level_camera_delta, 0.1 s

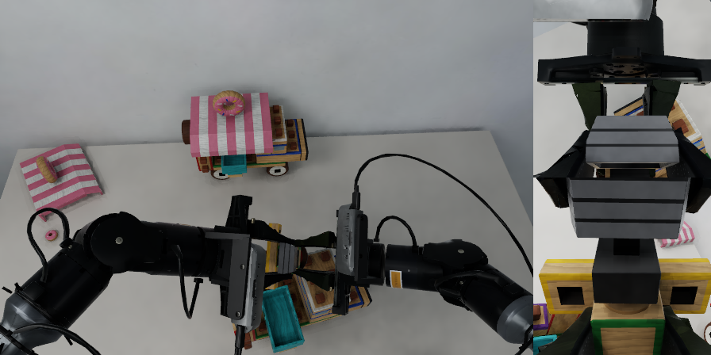R 44 571 223, -91 34 22, 7 -40 92, 31. L 21 503 196, 82 56 15, -9 38 -92, 38. Camera 800, 0 84 54, 100 0 0

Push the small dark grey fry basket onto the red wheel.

R500500500500500500469 L501505502499500501462
